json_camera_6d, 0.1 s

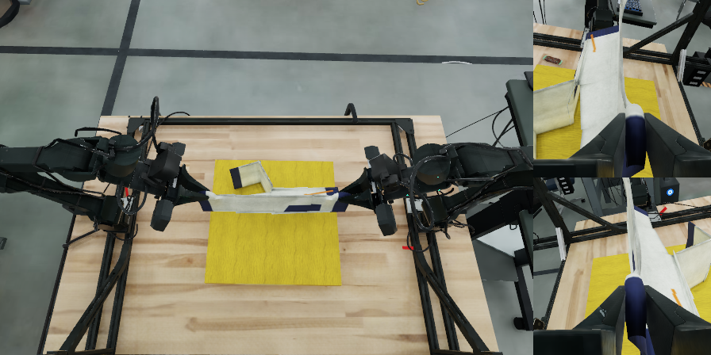R 163 40 725, -90 24 37, 2 -82 58, 12. L -133 35 726, 89 28 37, -2 81 -58, 12. Camera 1041, 0 -41 -91
{"right": {"position": [0.163, 0.040, 0.725], "rotation": [-0.438, -0.529, -0.727, 0.024, -0.815, 0.579], "gripper": 0.012}, "left": {"position": [-0.133, 0.035, 0.726], "rotation": [0.461, -0.511, -0.726, -0.018, 0.812, -0.583], "gripper": 0.012}}

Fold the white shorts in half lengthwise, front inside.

{"right": {"position": [0.164, 0.047, 0.728], "rotation": [-0.436, -0.543, -0.718, 0.034, -0.807, 0.589], "gripper": 0.000}, "left": {"position": [-0.132, 0.042, 0.729], "rotation": [0.459, -0.519, -0.721, -0.016, 0.807, -0.590], "gripper": 0.000}}
